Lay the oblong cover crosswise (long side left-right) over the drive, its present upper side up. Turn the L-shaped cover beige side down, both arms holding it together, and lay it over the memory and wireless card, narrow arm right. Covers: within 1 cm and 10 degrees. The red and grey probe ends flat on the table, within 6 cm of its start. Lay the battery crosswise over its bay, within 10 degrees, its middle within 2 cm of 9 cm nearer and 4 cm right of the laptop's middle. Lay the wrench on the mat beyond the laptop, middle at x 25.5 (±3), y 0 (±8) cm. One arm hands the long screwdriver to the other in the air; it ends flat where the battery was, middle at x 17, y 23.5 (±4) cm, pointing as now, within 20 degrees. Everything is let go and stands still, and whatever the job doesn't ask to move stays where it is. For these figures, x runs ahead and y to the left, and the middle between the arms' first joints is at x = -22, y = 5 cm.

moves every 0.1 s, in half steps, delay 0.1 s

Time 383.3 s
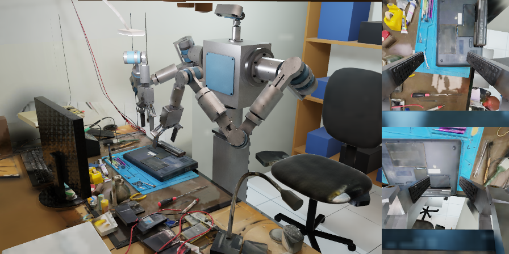C520 R446657665500600501434500575067e434622716 L470655607476591532575497566092e543621547

done
